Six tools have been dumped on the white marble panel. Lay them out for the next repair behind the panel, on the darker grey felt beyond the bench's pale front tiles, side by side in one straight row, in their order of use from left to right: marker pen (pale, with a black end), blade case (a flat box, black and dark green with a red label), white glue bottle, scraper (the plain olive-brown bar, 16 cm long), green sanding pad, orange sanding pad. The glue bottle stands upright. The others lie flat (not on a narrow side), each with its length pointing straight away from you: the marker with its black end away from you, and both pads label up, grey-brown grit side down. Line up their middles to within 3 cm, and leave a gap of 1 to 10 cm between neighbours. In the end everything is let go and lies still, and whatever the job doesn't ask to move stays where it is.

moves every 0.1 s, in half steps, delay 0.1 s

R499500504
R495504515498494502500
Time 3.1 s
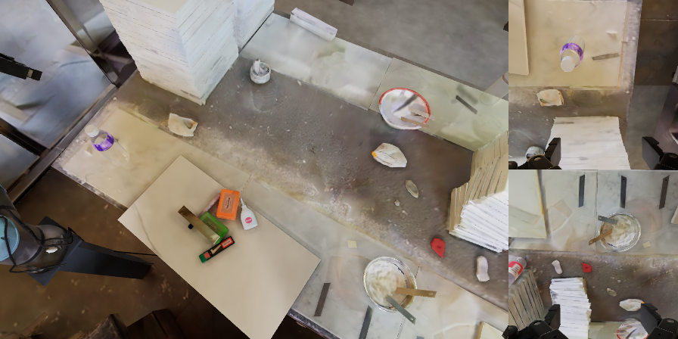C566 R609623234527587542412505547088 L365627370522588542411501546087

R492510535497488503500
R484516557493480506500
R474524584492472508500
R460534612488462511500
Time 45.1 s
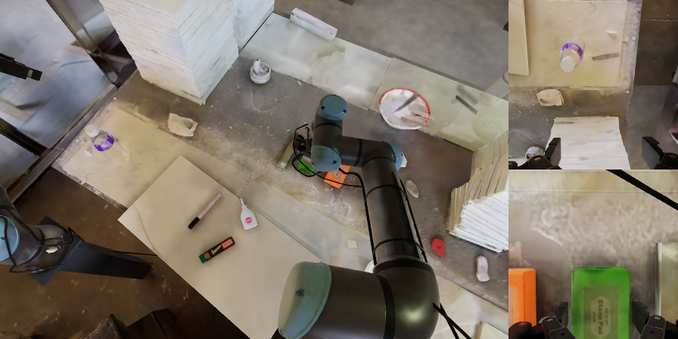C566 R552727360500600500412500548072 L365627370522588542411501546087

R502504500
R502504500
R500504500
hold
R500490500
R500476500
R500464500
R500454500
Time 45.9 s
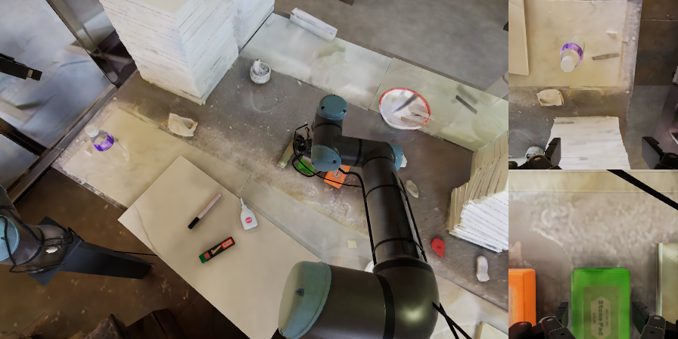C566 R552727360500600500412500548072 L365627370522588542411501546087

R500444502
R500442502
R500454502
R500466500
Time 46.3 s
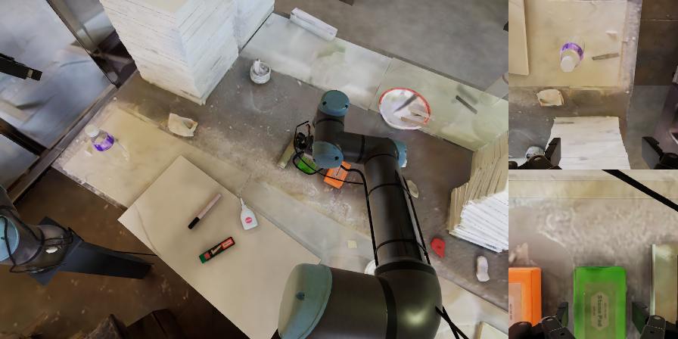C566 R552722360500600500412500548072 L365627370522588542411501546087

R500476500
R500484500
R500486502
R500488502
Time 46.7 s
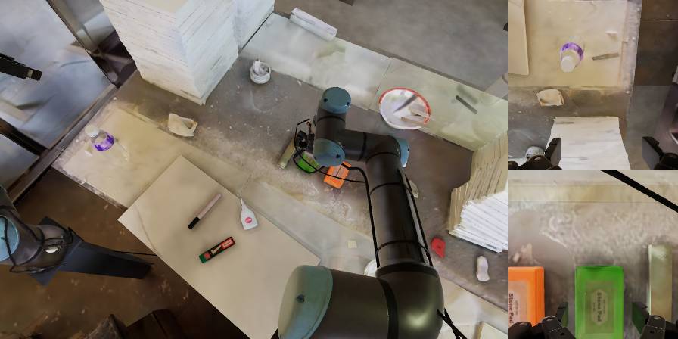C566 R552720360500600500412500548072 L365627370522588542411501546087

R500490502
R500490502
R500492502
R500492500
R500492500
R500492500
R500492500
R500492500
R500492500
R500494500
hold
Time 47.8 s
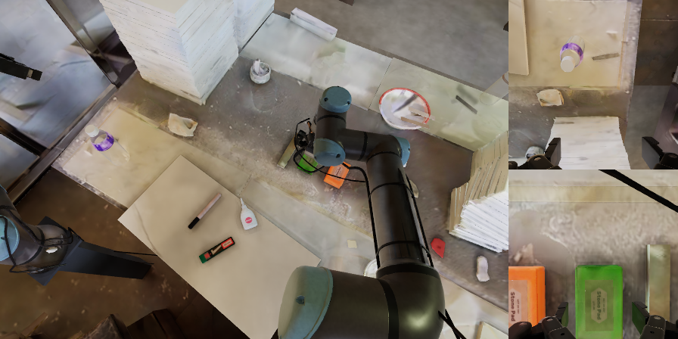C566 R552719360500600500412500548072 L365627370522588542411501546087

hold
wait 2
R507494494
R524468478500504500500
R550430452500508500500
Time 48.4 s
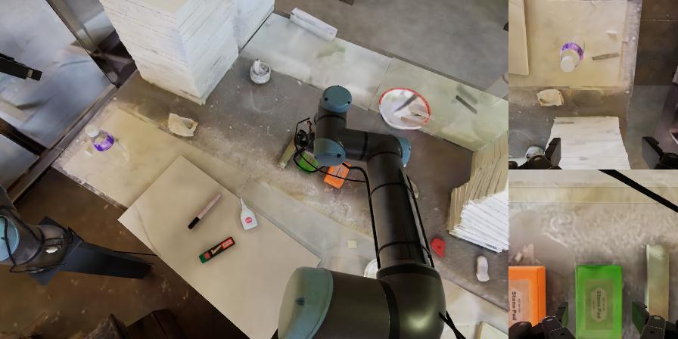C566 R552718360500600500412500548072 L365627370522588542411501546087

R577386415500514500500
R601346374498520500500
R616318332498524500500
R593354358498520500500
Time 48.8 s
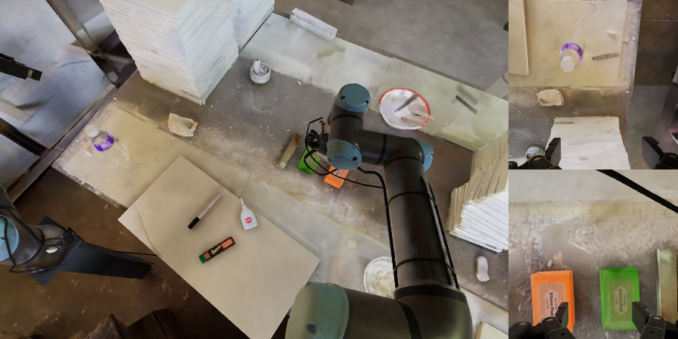C566 R560706351500600500415500553072 L365627370522588542411501546087

R594346327500522500500
R588346299500524500500
R567380335500520500500
R565378307500522500500
